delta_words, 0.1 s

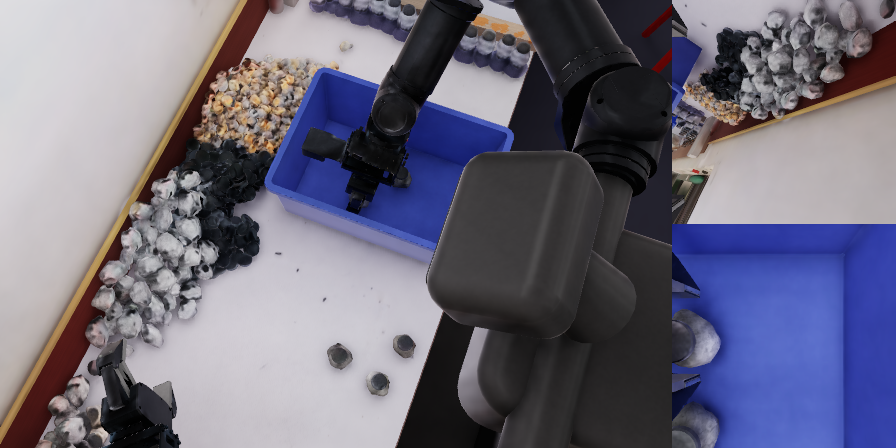R 48 1160 503, -9 99 4, 36 0 93, 58. L -275 892 139, -19 48 85, -37 -84 39, 105. Camera 1195, 0 93 36, 100 0 0

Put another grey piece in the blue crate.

R left 3 up 62 away 2 tipaway 0 L right 0 tipaway 0
